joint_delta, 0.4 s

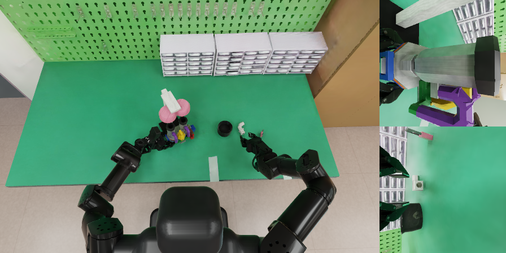R joints -85 -48 149 -84 74 26 7, 561 -314 61, 76 26 -59, -32 95 1, 45. L joints -27 32 -45 -69 28 6 -35, 552 88 67, 45 -78 -43, -87 -50 0, 56. Camera 28 -7 1248, 45 0 -89, 0 -100 0

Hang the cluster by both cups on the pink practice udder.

R536514491546494523478501 L489497507503506496492487
